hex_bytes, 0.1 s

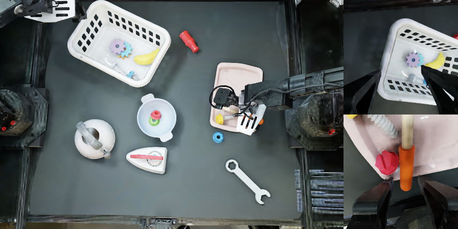R 252 965 194, 25 97 -7, 39 -3 92, 37. L -280 806 455, 32 87 39, 95 -28 -14, 61. Camera 998, -1 98 21, 100 1 0

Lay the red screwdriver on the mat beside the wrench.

8037FC7F98007FE80AFFF800800800800800800000
